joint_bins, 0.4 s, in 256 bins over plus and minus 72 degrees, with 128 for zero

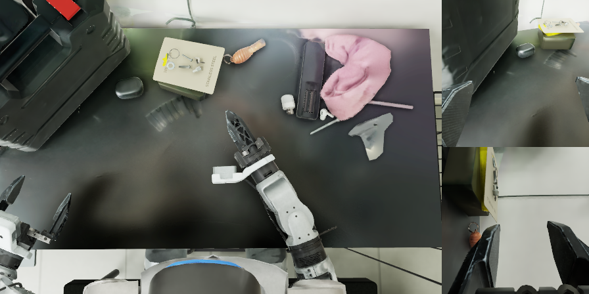R joints 2 -12 18 -18 -79 -12 5, 298 -28 105, 84 54 -2, 2 0 100, 40. L joints 18 20 75 -38 -20 47 -83, 161 290 153, 90 -35 -28, -35 -94 4, 82. Camera 148 -3 881, 12 -1 -99, 0 -100 1

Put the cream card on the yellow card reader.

done
